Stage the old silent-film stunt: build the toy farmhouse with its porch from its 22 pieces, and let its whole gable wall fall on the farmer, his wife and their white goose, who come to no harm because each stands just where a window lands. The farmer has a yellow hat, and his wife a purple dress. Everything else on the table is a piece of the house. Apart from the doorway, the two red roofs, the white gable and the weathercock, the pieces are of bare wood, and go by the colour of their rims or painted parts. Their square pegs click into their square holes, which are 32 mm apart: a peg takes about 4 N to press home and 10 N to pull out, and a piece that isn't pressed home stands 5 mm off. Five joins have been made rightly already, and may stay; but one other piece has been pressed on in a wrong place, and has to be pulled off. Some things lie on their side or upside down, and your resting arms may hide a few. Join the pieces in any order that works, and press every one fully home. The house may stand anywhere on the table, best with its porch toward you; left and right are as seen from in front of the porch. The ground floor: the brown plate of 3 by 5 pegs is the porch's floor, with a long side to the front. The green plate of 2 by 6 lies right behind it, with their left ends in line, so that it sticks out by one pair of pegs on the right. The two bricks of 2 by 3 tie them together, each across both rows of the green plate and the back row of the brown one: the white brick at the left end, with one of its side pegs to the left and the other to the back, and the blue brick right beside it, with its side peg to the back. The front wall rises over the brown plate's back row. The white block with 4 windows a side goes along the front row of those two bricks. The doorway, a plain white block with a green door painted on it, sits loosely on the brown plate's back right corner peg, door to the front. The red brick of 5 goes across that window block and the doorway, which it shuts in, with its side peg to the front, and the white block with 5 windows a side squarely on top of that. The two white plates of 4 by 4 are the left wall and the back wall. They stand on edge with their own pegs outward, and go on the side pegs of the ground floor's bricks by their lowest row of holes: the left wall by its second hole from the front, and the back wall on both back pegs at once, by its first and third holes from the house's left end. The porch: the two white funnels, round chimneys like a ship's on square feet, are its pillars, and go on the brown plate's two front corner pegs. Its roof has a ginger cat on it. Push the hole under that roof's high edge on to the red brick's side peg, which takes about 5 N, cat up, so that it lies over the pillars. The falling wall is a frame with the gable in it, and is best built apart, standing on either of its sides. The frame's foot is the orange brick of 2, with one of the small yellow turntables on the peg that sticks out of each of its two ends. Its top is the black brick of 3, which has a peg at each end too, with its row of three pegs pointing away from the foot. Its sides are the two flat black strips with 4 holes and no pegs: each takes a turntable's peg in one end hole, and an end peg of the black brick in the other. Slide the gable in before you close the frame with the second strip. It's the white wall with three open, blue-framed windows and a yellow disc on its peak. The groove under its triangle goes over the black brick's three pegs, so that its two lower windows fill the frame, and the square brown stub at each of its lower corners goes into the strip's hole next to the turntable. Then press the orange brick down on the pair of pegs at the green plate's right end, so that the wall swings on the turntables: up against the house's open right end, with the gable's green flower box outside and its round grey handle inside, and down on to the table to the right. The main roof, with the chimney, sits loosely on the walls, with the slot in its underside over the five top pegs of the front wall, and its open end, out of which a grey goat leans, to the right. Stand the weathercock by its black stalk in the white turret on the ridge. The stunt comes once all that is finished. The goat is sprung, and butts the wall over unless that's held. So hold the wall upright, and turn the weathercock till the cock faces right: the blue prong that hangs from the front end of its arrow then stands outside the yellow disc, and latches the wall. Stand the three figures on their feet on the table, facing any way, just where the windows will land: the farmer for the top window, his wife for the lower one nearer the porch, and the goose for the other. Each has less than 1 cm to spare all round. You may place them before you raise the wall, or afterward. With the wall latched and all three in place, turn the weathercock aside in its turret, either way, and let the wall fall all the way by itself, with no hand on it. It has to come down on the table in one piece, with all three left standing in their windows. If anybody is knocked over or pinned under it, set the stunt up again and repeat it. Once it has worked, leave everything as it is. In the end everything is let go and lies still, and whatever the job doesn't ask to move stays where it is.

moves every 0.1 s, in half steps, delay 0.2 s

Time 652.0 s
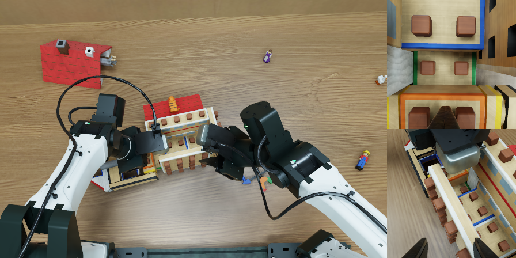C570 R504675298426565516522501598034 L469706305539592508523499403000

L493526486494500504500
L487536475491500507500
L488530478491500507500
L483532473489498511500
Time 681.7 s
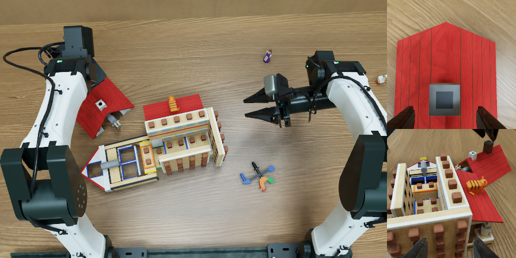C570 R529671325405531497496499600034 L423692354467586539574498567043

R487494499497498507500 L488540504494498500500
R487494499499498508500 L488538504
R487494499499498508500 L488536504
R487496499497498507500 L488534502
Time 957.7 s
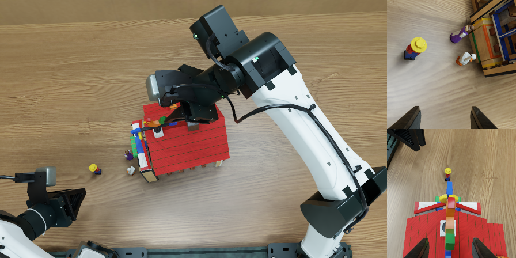C570 R485643309430570486477496597032 L432689279541569559587451496035

R497526501492502494500 L503498503
R497524501493500495500 L502498505
R498524499493500495500 L502498505
R500520500493500497500 L503496503
R500516500494500498500 L503496503502498494500
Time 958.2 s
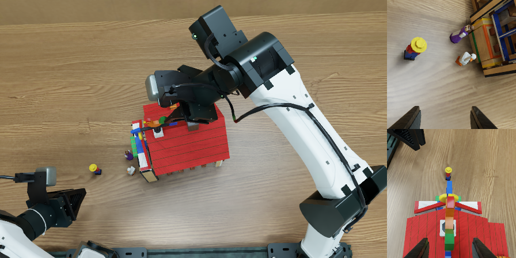C570 R484644309430570486477497597032 L432689279541569559587451496035

R500516500494500498500 L503498503
R500516500494500498500 L503498503
R500516500494500498500 L503498503
R500516500494500498500 L503498503
R500514500 L503498503
R500508500 L503498503
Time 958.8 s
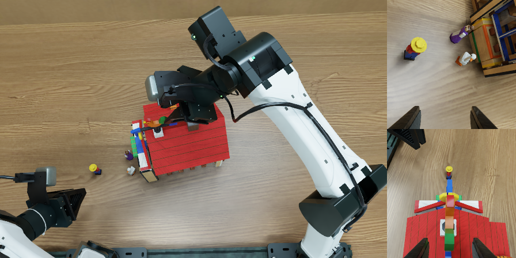C570 R484645309430570485477498597032 L432689279541569559587451496035

L503498503
L503498503
hold
hold
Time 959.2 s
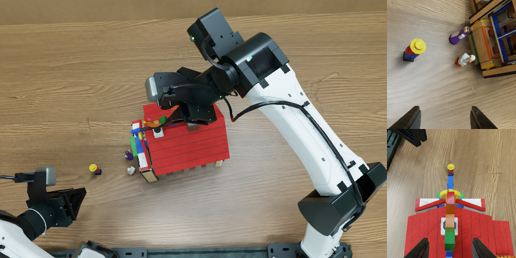C570 R484647309431571484477500597032 L432689279541569560587451496035

hold
hold
R501486492503502503500
R500472485508502508500
R490480483508502508500
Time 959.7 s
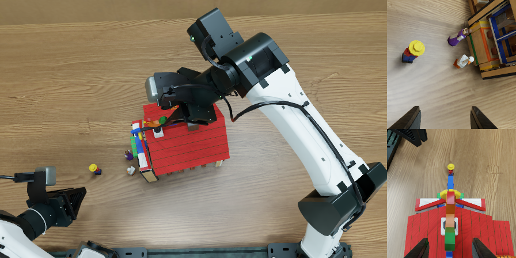C570 R484647309431571484477500597032 L432689280542568560587450496035

R481482479508502508500
R475490477508502508500
R475496481505502504500
R487490484506504502500
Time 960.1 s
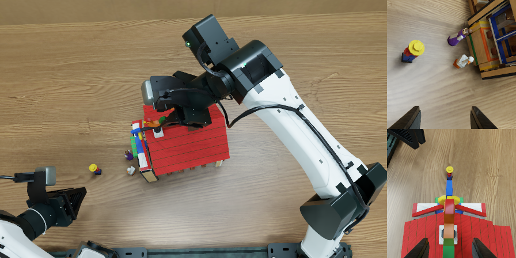C570 R481649309430570485478499597032 L432689280542568560586450496035

R494490493506504500500
R499494497504504500500
R498492499
R496494498504502500500
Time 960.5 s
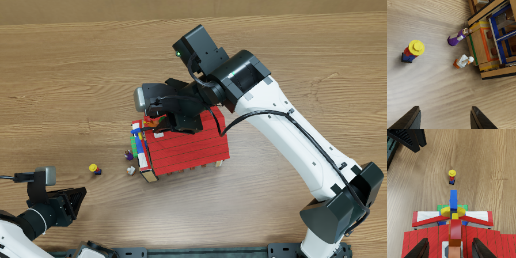C570 R478653307430569484478501598032 L432689280542568560586450496035

R496498498
R496500500503502497500
R495506502
R495506502
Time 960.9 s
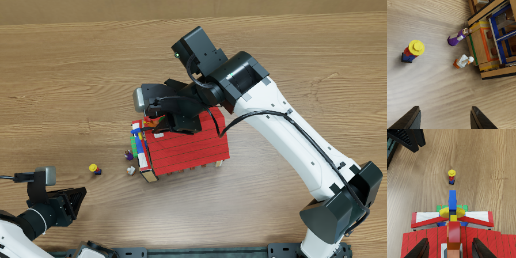C570 R477654307430569484478501598032 L432689280542568560586450496035

R497504503
R497504503
R497502503
R497502503
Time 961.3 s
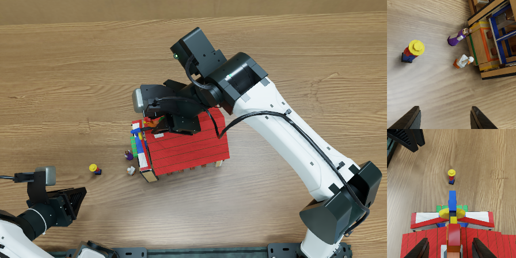C570 R477654307430570484479501598032 L432689280542568560586450497035

R497502503
R497502503
R497502503
hold
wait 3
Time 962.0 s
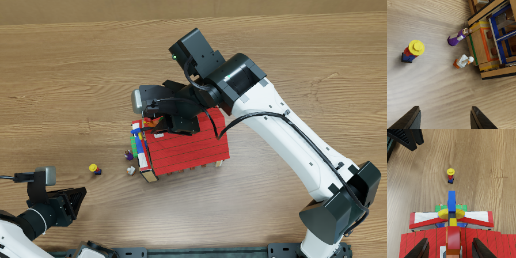C570 R477654307431570485479500598032 L432689280542568560586450497035

hold
R500498500500498500480
R500498500500498500480
R500496500500498500491
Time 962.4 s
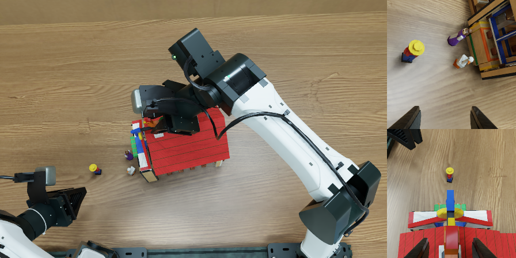C570 R477655307431571485479500598032 L432689280542568560586450497035

R501492498
R501490498
R501488498
R501488498
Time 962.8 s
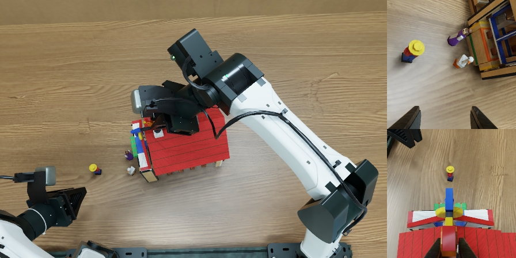C570 R477656308431571485479501598012 L432689280542568560586450497035

R501488498
R501488498
R501488498
R500490500
R500492500
R501496498
hold
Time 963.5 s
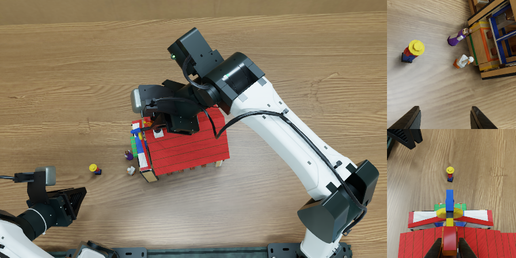C570 R477655308431571485479501598012 L432689280542568560586450497035

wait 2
R504480495504504506500
R508460490508508508500
R510462491506516507500
R511466489504526506500
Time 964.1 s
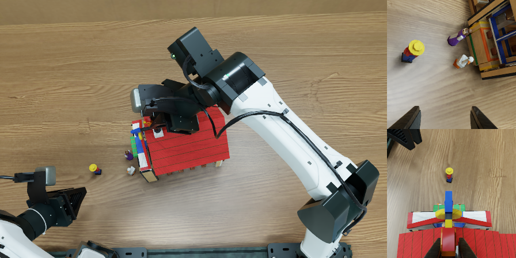C570 R476654308431571485479500598012 L432689280542568560586450497035

R512476492500534504500
R513488495495540502500
R513494499494542500500
R515494500492544499500
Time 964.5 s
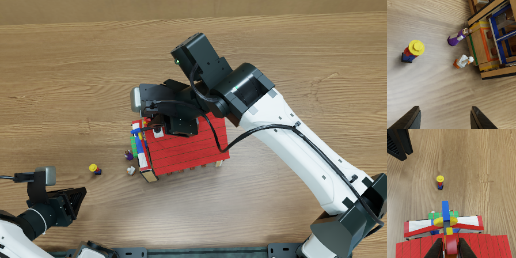C570 R476650307427568495489495599012 L432689280542568560586450497035

R515494500494544500500
R516494502493546501500
R516494504493546501500
R516494504493546501500
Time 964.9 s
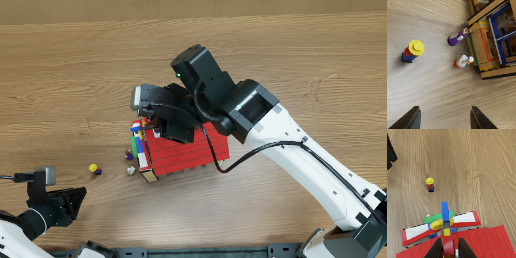C570 R476650307427568508507496600012 L432689280542568560586450497035

R517494505495546502500
R517494505495546502500
R517492505497546503500
R518490508496548505500
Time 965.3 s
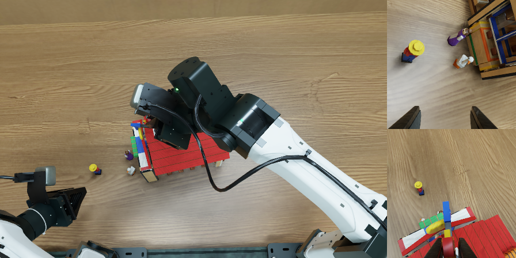C570 R476651308430568520525498597012 L432689280542568560586450497035

R520492508496548505500
R520490508498548506500
R519490506498546506500
R521490507498544506500
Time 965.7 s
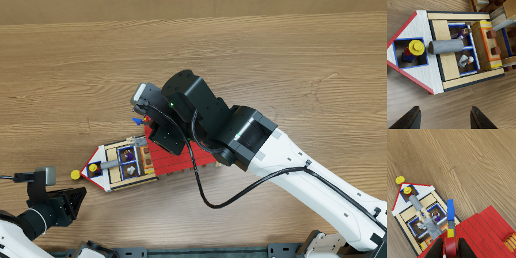C570 R476651308435569532543499590012 L432689280542568560586450497035

R517498507498534504500
R515504506499526502500
R513508505497518501500
R510512506498516499500
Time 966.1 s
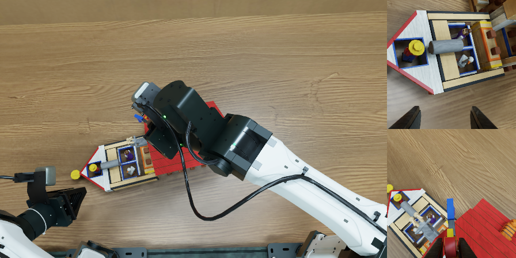C570 R476651309440569541557500582012 L432689280542568560586450497035

R508518508498514499500
R506522507497512497500
R506524507497510497500
R506522507497510497500
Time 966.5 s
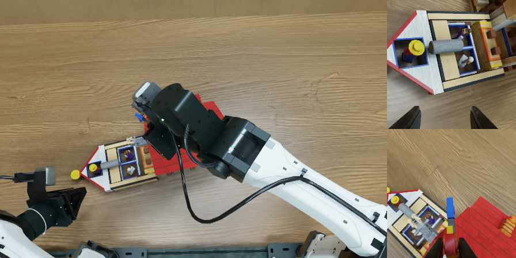C570 R477651309442569543560501580012 L432689280542568560586450497035

R506520507499508497500
R507518505499508497500
R507516505499508497500
R507516505499508497500
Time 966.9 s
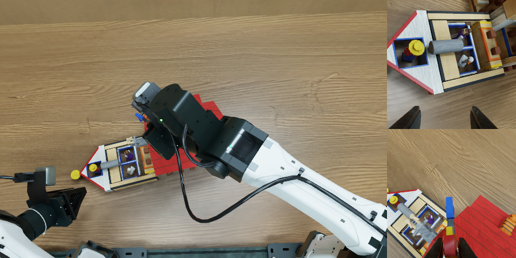C570 R477652309443570543562501579012 L432689280542568560586450497035

R507516505499506497500
R507516505499506497500
R507516505499506497500
R507516505499506497500
R507516505499506497500
R507516505499506497500
R507514505499506497500
R503508503
R503504503
R501502503
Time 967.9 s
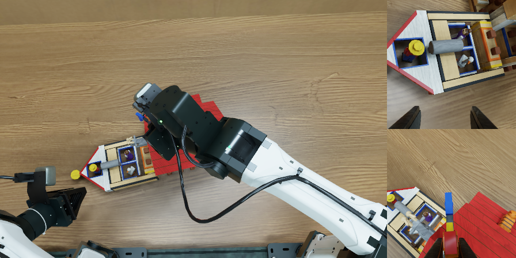C570 R477654309445571544563501578012 L432689280542568560586450497035

hold
hold
R501502503500502500517
R499502502500502500517
R502502501500502500508
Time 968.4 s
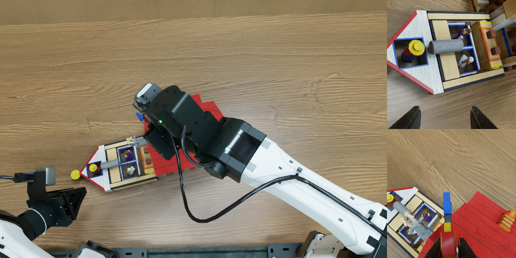C570 R477654310445571544563501577017 L432689280542568560586450497035

hold
hold
hold
hold
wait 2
